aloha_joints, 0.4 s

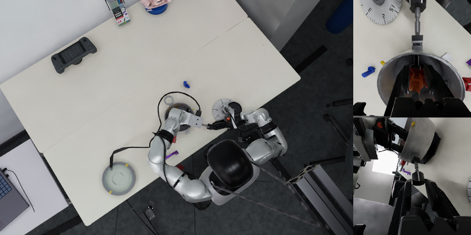R joints 5 -36 -15 -19 79 70 27, 189 -91 62, 38 88 -29, 26 -40 -88, 24. L joints -93 34 -86 11 -15 6 -66, 275 -11 66, -11 -24 -96, -64 76 -12, 25. Camera 76 163 1440, 17 -10 -98, -56 -83 -1
[-1.621, 0.602, -1.503, 0.199, -0.258, 0.096, -1.148, 0.30, 0.089, -0.625, -0.260, -0.338, 1.381, 1.219, 0.471, 0.29]

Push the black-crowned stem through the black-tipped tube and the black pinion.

[-1.621, 0.602, -1.501, 0.199, -0.258, 0.097, -1.149, 0.17, 0.037, -0.597, -0.241, -0.323, 1.410, 1.237, 0.403, 0.17]
